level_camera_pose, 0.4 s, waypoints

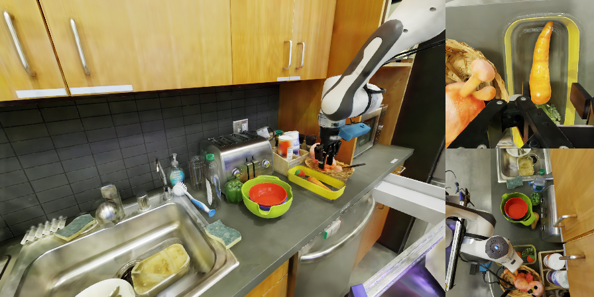R 408 346 677, 2 100 4, -87 4 -49, 48. Camera 630, -2 35 94, 100 6 0
R602586419502600504413504451048

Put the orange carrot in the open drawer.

R602605420499600503413501451048
